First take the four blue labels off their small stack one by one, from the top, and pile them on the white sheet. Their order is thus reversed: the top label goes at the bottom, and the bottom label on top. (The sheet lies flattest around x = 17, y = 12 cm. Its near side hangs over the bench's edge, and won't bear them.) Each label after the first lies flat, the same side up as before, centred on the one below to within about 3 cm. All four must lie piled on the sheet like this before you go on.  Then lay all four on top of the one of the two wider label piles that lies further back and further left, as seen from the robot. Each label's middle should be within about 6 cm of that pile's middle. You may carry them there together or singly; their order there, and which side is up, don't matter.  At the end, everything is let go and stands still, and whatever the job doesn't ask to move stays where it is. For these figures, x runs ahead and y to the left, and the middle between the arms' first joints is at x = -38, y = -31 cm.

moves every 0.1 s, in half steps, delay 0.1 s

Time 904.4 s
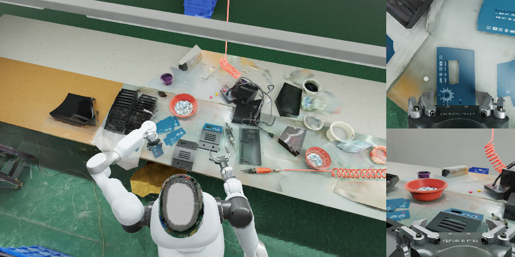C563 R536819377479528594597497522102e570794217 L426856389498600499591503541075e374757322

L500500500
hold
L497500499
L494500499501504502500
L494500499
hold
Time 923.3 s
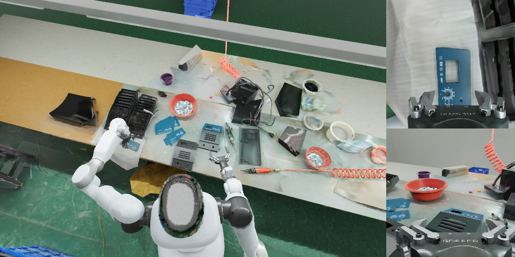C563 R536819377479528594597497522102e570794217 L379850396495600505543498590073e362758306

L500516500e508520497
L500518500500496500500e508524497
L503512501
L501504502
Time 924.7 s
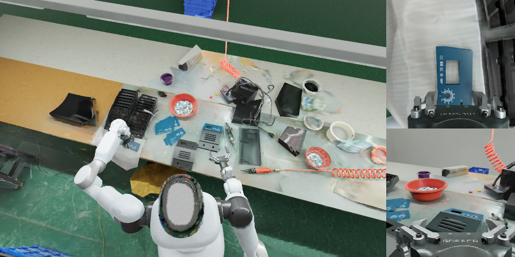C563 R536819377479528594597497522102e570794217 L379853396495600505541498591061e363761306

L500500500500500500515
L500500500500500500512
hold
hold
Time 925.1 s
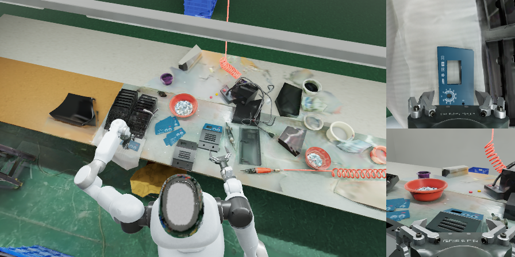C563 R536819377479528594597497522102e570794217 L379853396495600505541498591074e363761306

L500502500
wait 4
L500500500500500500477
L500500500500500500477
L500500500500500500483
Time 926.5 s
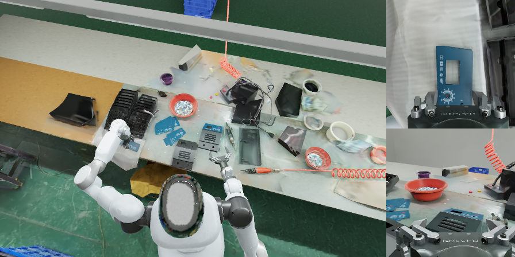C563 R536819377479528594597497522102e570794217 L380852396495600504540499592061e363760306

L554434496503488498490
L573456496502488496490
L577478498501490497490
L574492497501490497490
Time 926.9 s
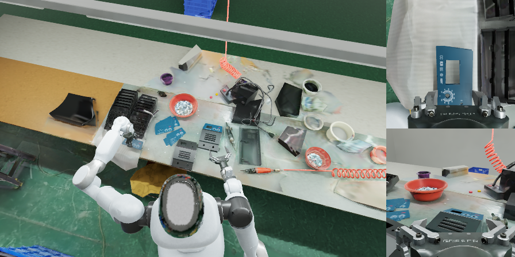C563 R536819377479528594597497522102e570794217 L390842394495600504530498595061e363759306

L576494503502492499490e521522518
L572496508502490499490e527524523
L578498509501490497490
L569498518501490497490
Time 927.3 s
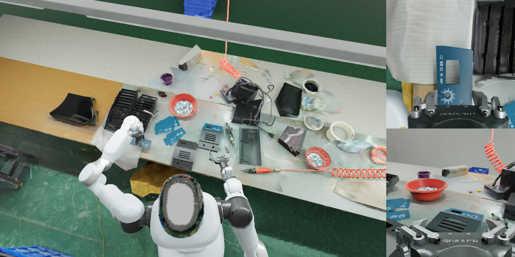C563 R536819377479528594597497522102e570794217 L405842395496600504523497597061e367763311

L570496527502490499490
L565496527502488499490
L559498533502488499490
L555498541502488499490
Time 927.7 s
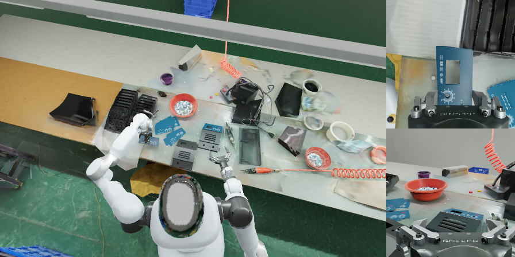C563 R536819377479528594597497522102e570794217 L419842400497600505515496599061e375765318

L554498544499490498490
L548498548499488498490
L544498553502486499490
L542500554502488499490
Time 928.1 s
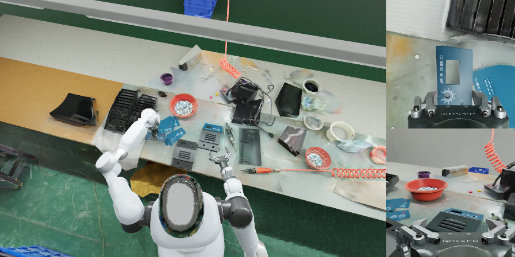C563 R536819377479528594597497522102e570794217 L430842409498600505507496600061e385765327

L539500556500488500490
L535498561500486500490
L530498561501486497490
L526506562501486497490
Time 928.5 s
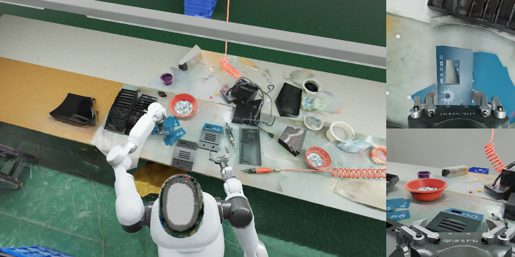C563 R536819377479528594597497522102e570794217 L440842420498600505499495600061e398764336

L522512564500486500490
L522514557500488500490
L508508535500492500490
L497518521499492498490
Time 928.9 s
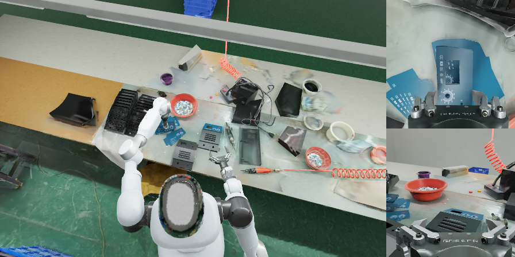C563 R536819377479528594597497522102e570794217 L446844431498600506492494599061e413761343

L499524520499492498490
L505526516499494498490
L501520513500494500490e537504505
L500514512
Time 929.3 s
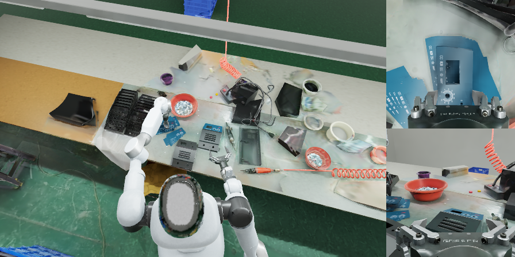C563 R536819377479528594597497522102e570794217 L446848435498600505487495599061e420760344

L506512506
L499512503
L498510504501498497490
L502510503
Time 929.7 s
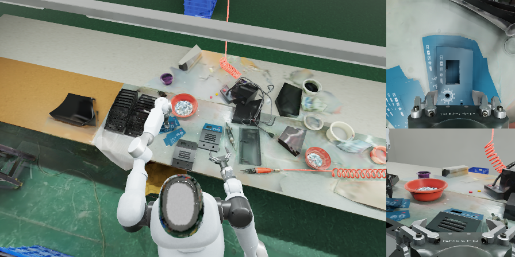C563 R536819377479528594597497522102e570794217 L446851436498600505486495599061e425760345

L502512503500498500490
L503510501
hold
L498498504
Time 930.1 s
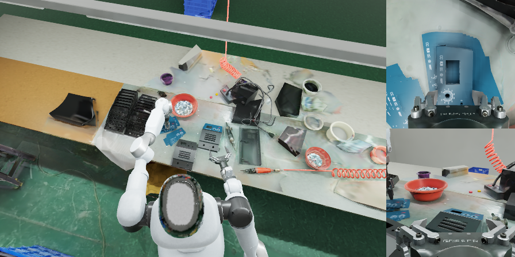C563 R536819377479528594597497522102e570794217 L447854436499600505485495599061e427760345

L498496504
L499496503
L501498502
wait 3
L500498500500500500515
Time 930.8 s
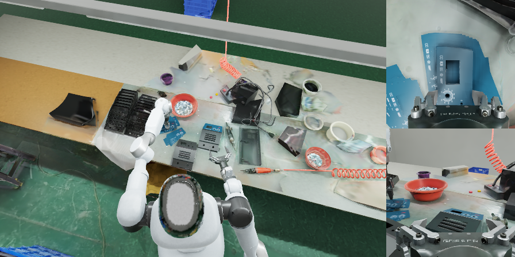C563 R536819377479528594597497522102e570794217 L447854436498600505485495599061e427760345

L498500501500500500515
L498482501500500500512
L499464498
L499432487507500500500
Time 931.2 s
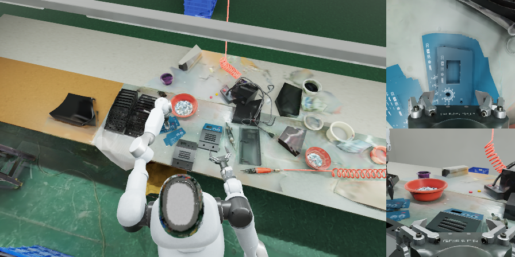C563 R536819377479528594597497522102e570794217 L447852436499600505484495599074e424760344

L497410473513500501500e390524469
L501426461516504502500
L516446459517506501500
L512478471510506501500
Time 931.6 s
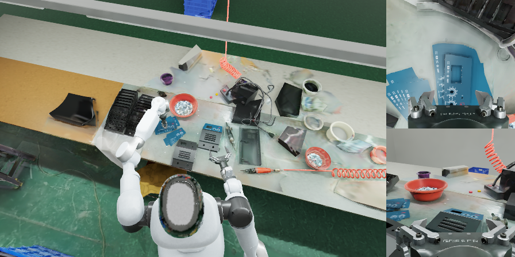C563 R536819377479528594597497522102e570794217 L444837431497599512482487598074e407763340

L509494487
L505500497
hold
L499504498
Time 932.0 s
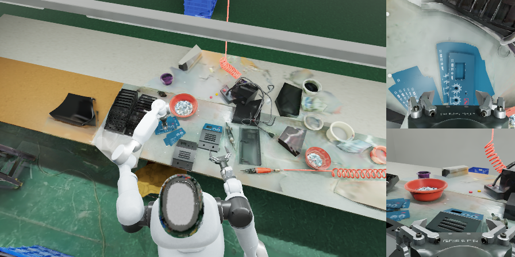C563 R536819377479528594597497522102e570794217 L445835428498599515485484598074e402765337

L499504498
hold
hold
hold
hold
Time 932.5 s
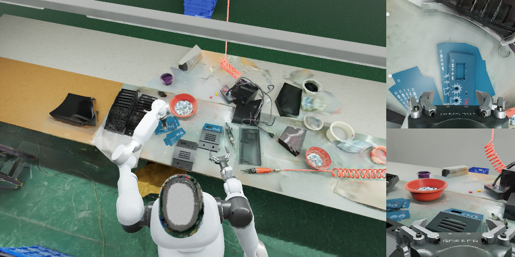C563 R536819377479528594597497522102e570794217 L445835428498599515485484598074e402765337

hold
hold
hold
hold
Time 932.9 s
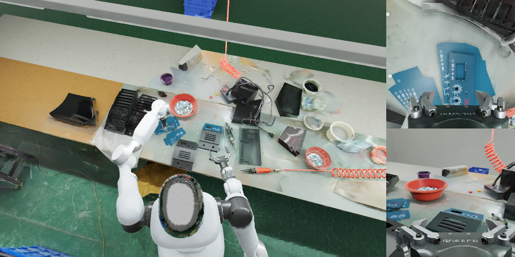C563 R536819377479528594597497522102e570794217 L445835428498599515485485598074e402765337

hold
hold
hold
hold
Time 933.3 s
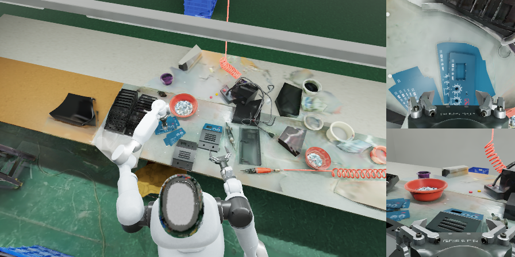C563 R536819377479528594597497522102e570794217 L445835428498599515485485598074e402765337

hold
hold
hold
hold
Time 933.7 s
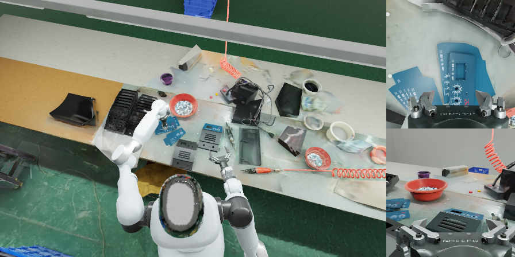C563 R536819377479528594597497522102e570794217 L445835428498599515485485598074e402765337

done
